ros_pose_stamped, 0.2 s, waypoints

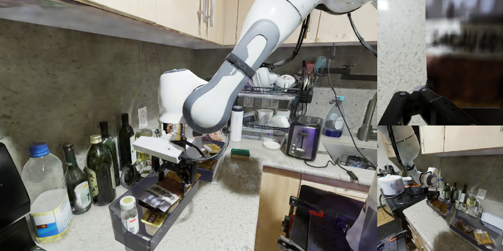R 522 169 120, 3 3 -100, 100 6 3, 80. Camera 200 578 487, 52 -80 -31, -84 -55 1
pose: {position: {x: 0.5222, y: 0.1690, z: 0.1204}, orientation: {x: -0.687, y: -0.726, z: -0.020, w: 0.000}}
gripper: {position: 0.0801}

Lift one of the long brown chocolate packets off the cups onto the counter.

pose: {position: {x: 0.4455, y: 0.1786, z: 0.1270}, orientation: {x: -0.671, y: -0.741, z: -0.026, w: -0.012}}
gripper: {position: 0.0683}
